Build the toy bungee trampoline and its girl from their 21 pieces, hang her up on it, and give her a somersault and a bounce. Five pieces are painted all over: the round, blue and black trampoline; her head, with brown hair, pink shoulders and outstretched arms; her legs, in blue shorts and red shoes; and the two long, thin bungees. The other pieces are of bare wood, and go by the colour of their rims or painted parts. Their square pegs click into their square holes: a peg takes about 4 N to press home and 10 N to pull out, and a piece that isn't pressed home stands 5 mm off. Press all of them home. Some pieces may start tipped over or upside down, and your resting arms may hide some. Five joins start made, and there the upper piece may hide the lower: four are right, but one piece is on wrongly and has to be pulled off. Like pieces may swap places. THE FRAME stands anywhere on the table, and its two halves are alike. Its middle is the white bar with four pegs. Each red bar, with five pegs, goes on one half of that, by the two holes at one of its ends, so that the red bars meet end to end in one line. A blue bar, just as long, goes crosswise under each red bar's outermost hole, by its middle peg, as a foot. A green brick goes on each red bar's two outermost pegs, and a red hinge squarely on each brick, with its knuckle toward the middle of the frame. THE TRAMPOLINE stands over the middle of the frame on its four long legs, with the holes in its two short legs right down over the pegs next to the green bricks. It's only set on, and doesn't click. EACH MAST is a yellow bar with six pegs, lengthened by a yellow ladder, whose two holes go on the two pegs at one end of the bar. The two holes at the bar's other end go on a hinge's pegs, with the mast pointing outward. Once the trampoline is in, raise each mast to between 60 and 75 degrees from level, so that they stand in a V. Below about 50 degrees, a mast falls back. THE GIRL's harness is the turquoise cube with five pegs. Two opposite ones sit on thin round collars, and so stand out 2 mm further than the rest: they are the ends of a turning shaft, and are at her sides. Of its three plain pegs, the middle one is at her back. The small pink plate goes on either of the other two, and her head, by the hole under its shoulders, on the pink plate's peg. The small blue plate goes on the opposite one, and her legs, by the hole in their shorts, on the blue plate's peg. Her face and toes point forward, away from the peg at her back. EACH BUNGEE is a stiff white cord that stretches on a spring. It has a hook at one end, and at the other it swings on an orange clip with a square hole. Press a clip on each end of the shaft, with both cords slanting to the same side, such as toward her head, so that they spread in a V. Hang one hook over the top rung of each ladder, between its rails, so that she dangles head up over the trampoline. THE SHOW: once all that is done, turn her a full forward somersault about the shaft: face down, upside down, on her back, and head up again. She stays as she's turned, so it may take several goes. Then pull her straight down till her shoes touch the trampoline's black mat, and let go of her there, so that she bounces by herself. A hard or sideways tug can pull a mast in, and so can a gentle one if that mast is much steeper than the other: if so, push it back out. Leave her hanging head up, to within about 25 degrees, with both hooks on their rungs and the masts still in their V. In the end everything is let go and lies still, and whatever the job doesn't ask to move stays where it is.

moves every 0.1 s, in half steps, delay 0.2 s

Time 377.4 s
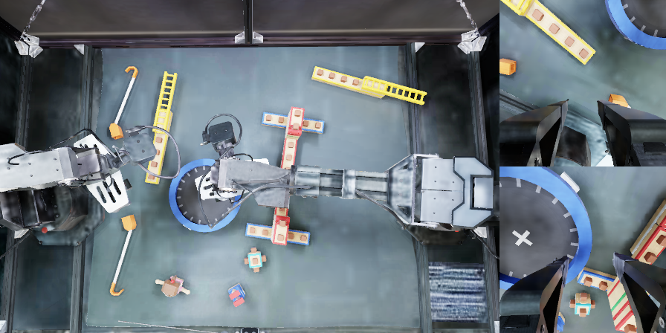C583 R491685264501600501597499525042 L428675266500600501451499587029

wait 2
R497516498502502501500
R495530496
R492536494500502500500
R496526495
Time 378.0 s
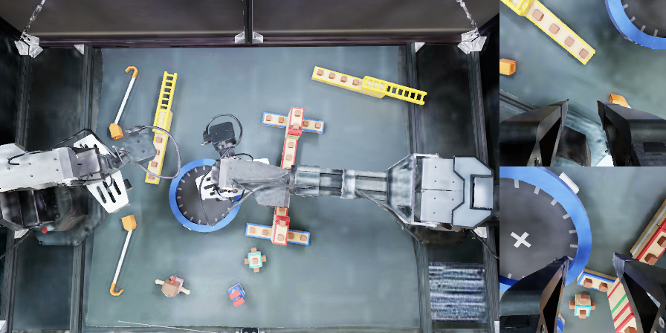C583 R491687264501600501597499525042 L428675266500600501451499587029

R499524494
R499522494
R499522494
R501520496
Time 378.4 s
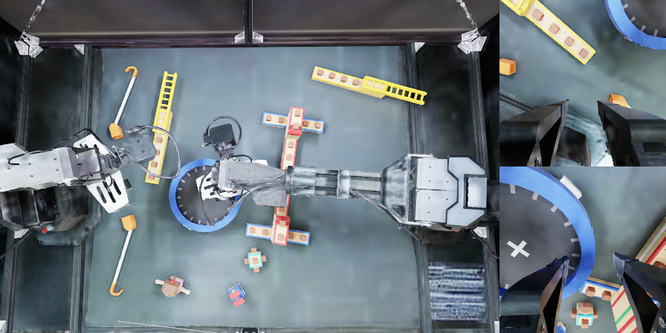C583 R490691264501600501597499525042 L428675266500600501451499587029

R501520496
R501520496
R499518494
R499512494
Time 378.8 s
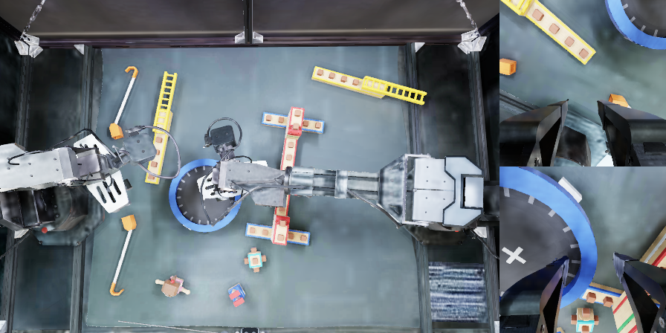C583 R490694264501600501597499525042 L428675266500600501451499587029

R499506494
R501504496
R501502496
R500502497
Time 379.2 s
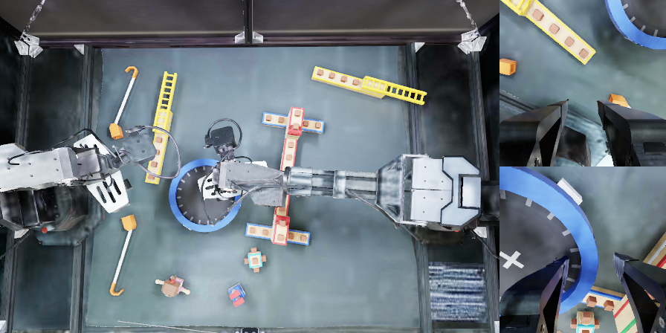C583 R490696264501600501597499524042 L428675266500600501451499587029

R500502497
R499500494
R499502494
R499500494
R500502497
hold
R499502494
R499502494
R499502494
R500502497
R500502497
R500502497
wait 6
R500498497
R500498497
hold
R500498497500500500460
R500498497500500500460
R500498500500500500472
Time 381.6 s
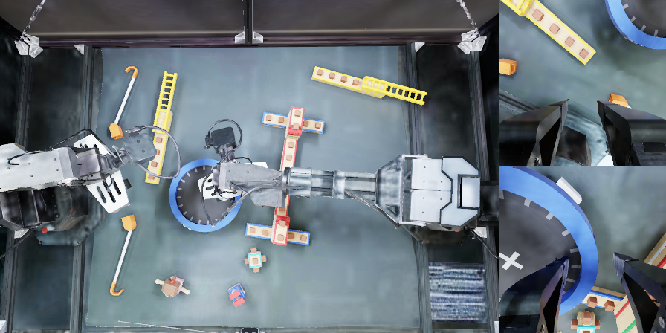C583 R490696264501600500597499524042 L428675266500600501451499587029

R500498500500500500485
R500498500500500500485
R500498500500500500485
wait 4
R516460512500496503490
R532422524500492503490
R559406541500484503490
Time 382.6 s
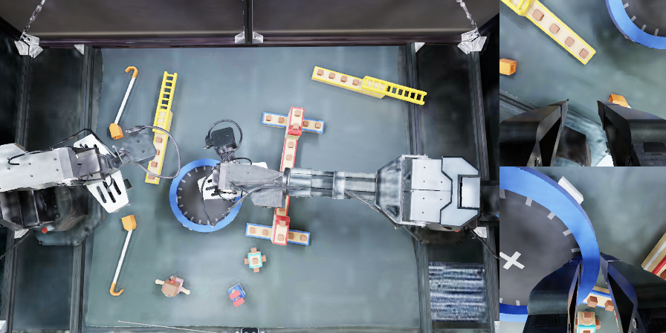C583 R490696263501600500597498524015 L428675266500600501451499587029

R578406556500482503490
R583428556500482503490
R581446549500484503490
R575456540499484502490
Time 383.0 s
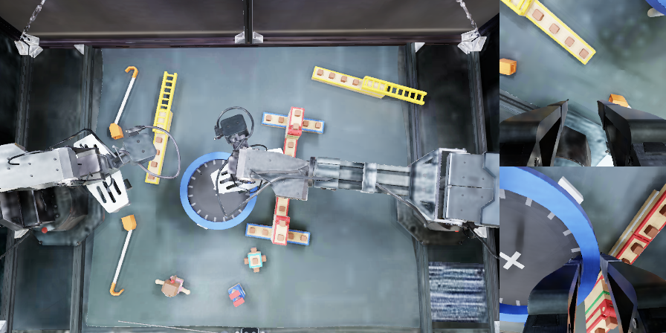C583 R500683269501600501594498534015 L428675266500600501451499587029

R576464535499484502490
R580472533500486500490
R584476531502486501490
R584488527500484503490
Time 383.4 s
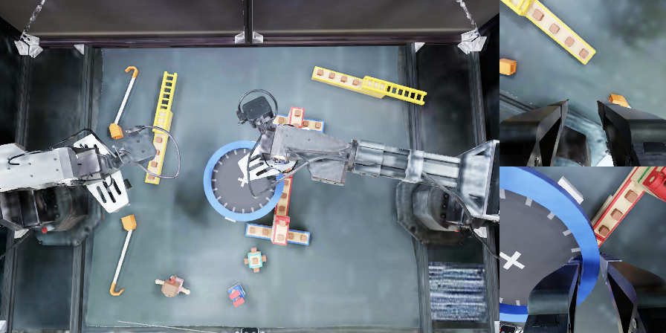C583 R513676275502600500590499544015 L428675266500600501451499587029

R581498524500484503490
R576506521500486500490
R555506516500490500490
R533520509
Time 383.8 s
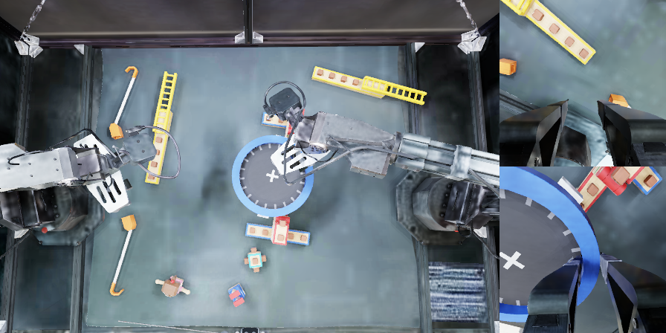C583 R526674278501600501585499552015 L428675266500600501451499587029

R518532506
R513536507
R511532505500498500490
R508526506
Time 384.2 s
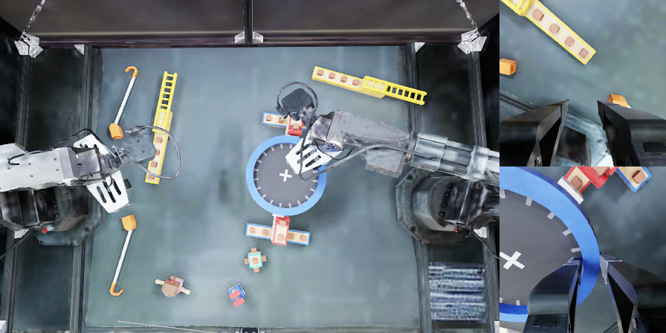C583 R533678279501600501583499556015 L428675266500600501451499587029

R508522506
R508522506
R508522506
R508522506498498499490
